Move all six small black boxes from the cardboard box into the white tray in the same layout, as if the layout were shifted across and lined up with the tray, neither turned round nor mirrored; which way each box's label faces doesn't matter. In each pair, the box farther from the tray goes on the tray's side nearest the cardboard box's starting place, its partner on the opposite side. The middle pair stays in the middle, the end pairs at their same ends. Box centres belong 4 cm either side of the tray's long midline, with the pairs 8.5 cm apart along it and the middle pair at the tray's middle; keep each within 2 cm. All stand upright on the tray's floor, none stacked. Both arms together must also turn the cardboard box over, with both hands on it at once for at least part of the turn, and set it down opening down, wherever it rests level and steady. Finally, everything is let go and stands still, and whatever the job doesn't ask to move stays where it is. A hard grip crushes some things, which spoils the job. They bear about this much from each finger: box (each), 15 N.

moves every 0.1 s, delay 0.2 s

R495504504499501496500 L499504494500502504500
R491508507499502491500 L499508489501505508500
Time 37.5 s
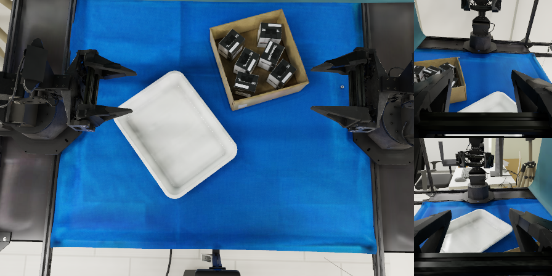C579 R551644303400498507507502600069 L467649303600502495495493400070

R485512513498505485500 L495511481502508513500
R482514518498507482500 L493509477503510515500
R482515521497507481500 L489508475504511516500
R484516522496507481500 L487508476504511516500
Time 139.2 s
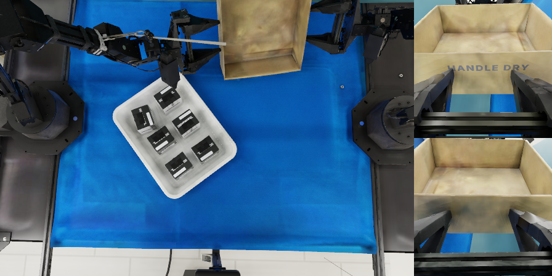C579 R562683357400509503494415552069 L511684350598506520506584447068

R494501491499496501500 L505497491
R494501492499497501500 L505498491
R494502492499497500500 L505498491
R494502492499497500500 L505498491
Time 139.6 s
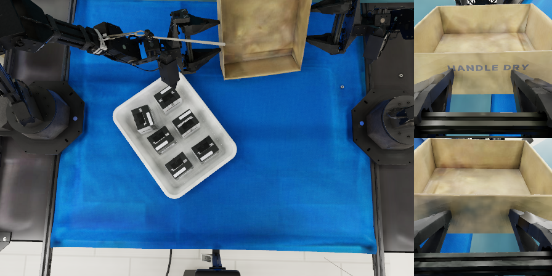C579 R562683357400509503494415552069 L511684350598505519506585447069

R494502492498497500500 L505497491
R494502492498497500500 L505497491
R494502492498497500500 L505497491
R494502492498497500500 L505497491
R494502492498497500500 L505497491
R494500492505495502500 L505496491507506499500
R495498492512493505500 L505494491514509499500
R495498491517491506500 L504495492519511499500
R495498490517491506500 L503497492520512499500
R495500489517491505500 L503499491519512500500
R495501489517490504500 L503500491519512500500
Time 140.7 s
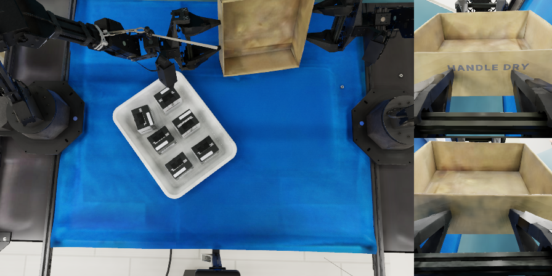C579 R562682357400503498497405532069 L511682350600501510502595468069

R495502490518490503500 L504501490519512501500
R496502490518490503500 L504500490519512501500
R496502490518490503500 L504501490519512502500
R496501489518490502500 L504500491518512503500
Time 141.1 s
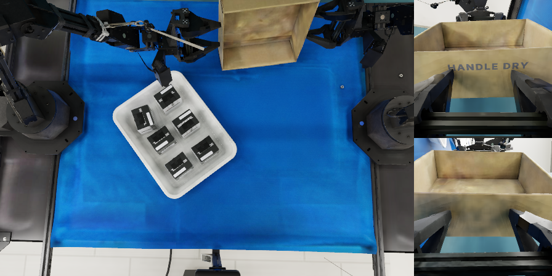C579 R562681356400501492498401510069 L511682350600500499500599489069

R496501489518490501500 L504498492518512503500
R495501490518490501500 L503498492518511504500
R495499489519490501500 L504495493519511504500
R495498489519490500500 L503492495519510504500
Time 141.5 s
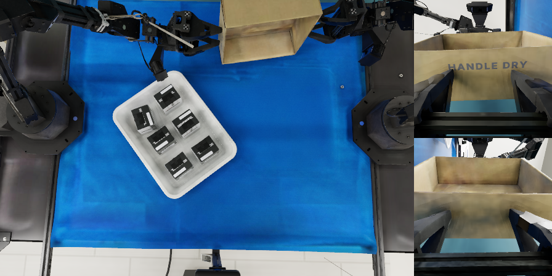C579 R563681355401502484500401486069 L511683349599505486497599513069

R495499488519490499500 L503492496519509504500
R495499487520490499500 L504492498520509504500
R494502487520490498500 L503494499520508504500
R493503488520490497500 L503494500520508504500
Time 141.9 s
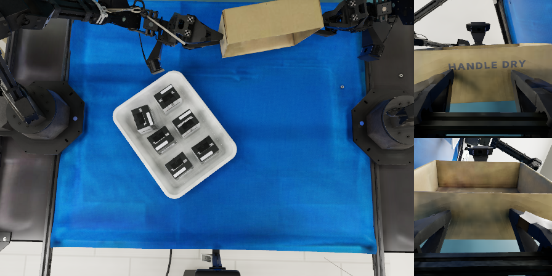C579 R563681354403508478502408460069 L511684347595518475494591540069

R493505488520490496500 L503495501519507504500
R493506489521490496500 L504495501519507504500
R493508489521491496500 L505495499520507505500
R493509490521491495500 L506496499520507505500
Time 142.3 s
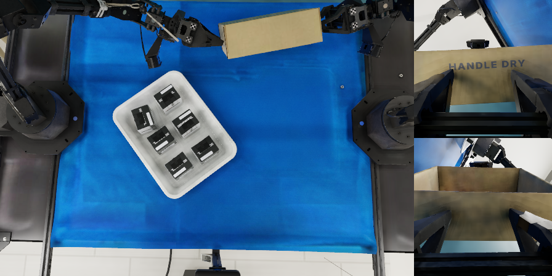C579 R563682354405517474501419442069 L511686348591529471493580559069

R494511490520492495500 L506497499520506505500
R494513490520492494500 L507498498520506505500
R494514490521492494500 L508499496520506505500
R494515489520493494500 L508499497520506506500
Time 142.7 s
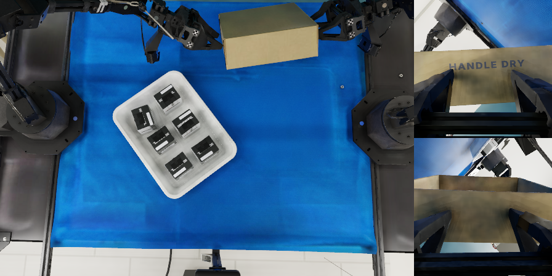C579 R564686353408529474501436423069 L511690349586544473493563577069

R494516489520494493500 L509500498520506506500
R494517490520495493500 L509500499520506506500
R495519492520495492500 L509503499520505505500
R494519493520495493500 L510506500521505505500
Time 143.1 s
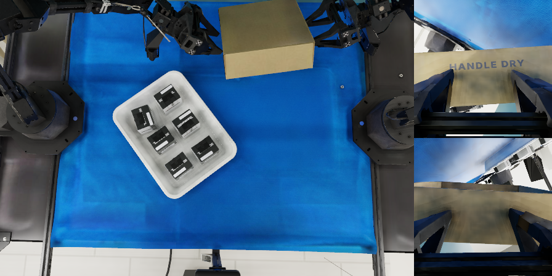C579 R564691354412543480500458409069 L511695351579558478494542591069

R495520494519496492500 L510509501521504506500
R494520495519497492500 L509512501520504506500
R494524494517498493500 L509516501518503506500
R494527494515498494500 L509517500515502505500
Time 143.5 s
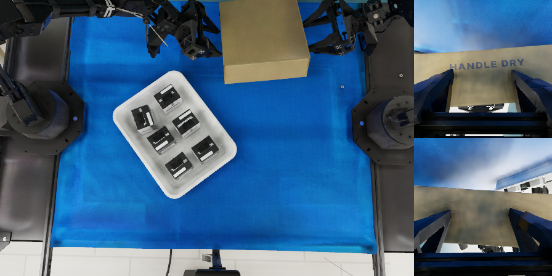C579 R565697355417555490500482402069 L511701353572569490497517598069

R494524494510499496500 L508514498511501503500
R495522494506499497500 L509510496508501501500
R494517494 L508506498504501500500
R494515495 L508505500501501499500
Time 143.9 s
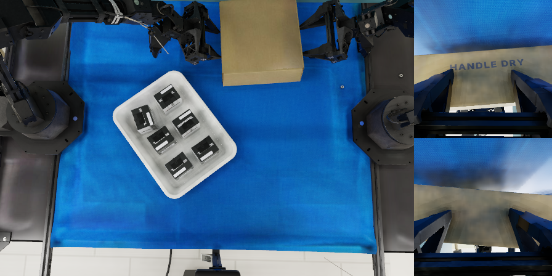C579 R565705356421561501498500400069 L511709356568574500499501600069

R494513494 L507503499
R495511494 L506502498
R501506495 L501497498
R506501498 L495493498
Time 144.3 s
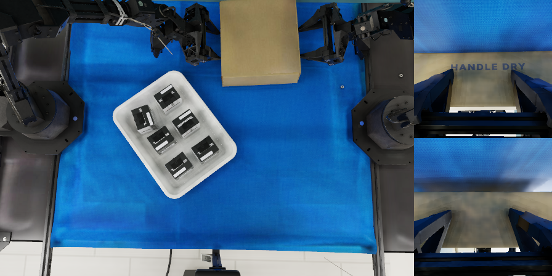C579 R565709356421561501499499400069 L511712357567574500500500600069

R511492498 L489486498
R514486499 L484479497
R518470501 L480464498
R519459502 L478456498
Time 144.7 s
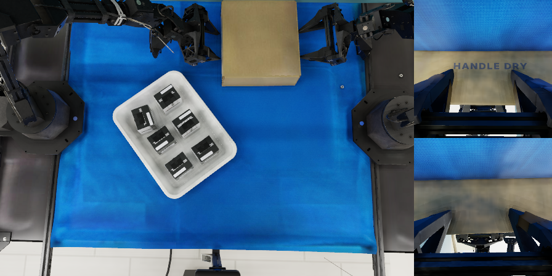C579 R567706356421561499499498400069 L509709356568573499501500600069

R521451501 L475447498
R524448500 L473445498
R516466499 L480463498
R508486499 L488483498
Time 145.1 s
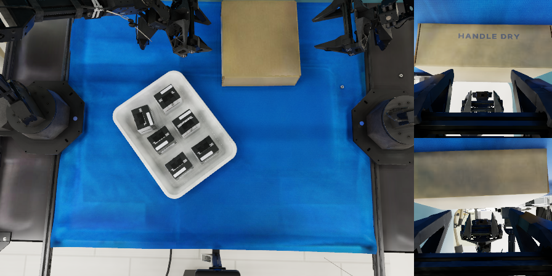C579 R575688357420560499499498400069 L502690357569572500500501600069

R502499499 L494497498
L496499498
L496499499
L497499499
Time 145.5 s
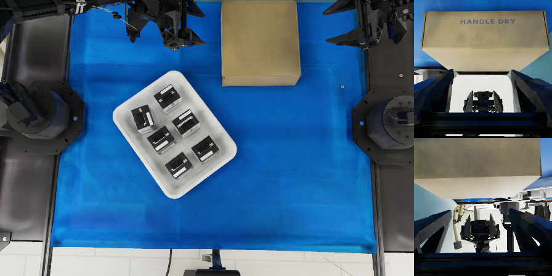C579 R576686356421561499500498400069 L500688357569573500501500600069

L498499499
hold
hold
hold
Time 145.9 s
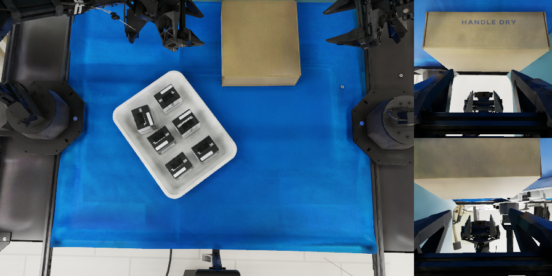C579 R577686356421561499500499400069 L500688356569573500500500600069

hold
hold
hold
hold
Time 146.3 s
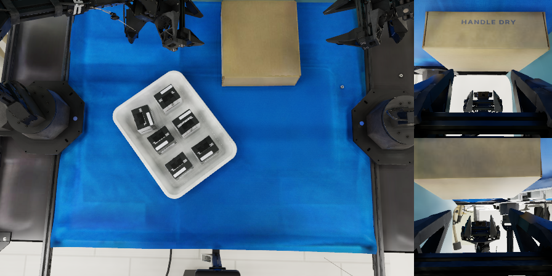C579 R577686357421561499500499400069 L500688356569573500500500600069

hold
hold
hold
hold
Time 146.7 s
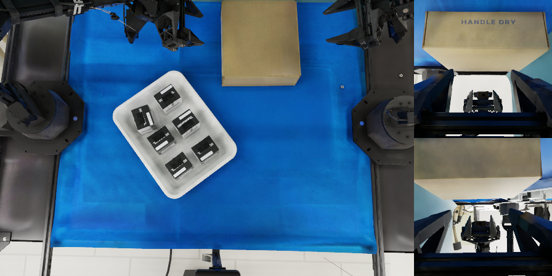C579 R577686357421561499500498400069 L500688356569573500500500600069

hold
hold
hold
hold
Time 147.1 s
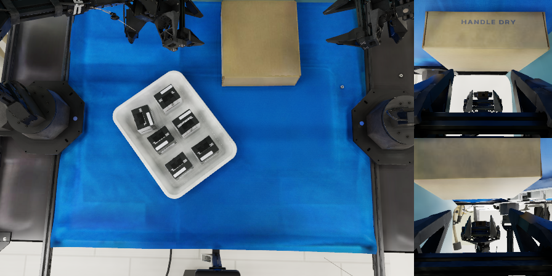C579 R577686357421561499500498400069 L500688356569573500500500600069

done
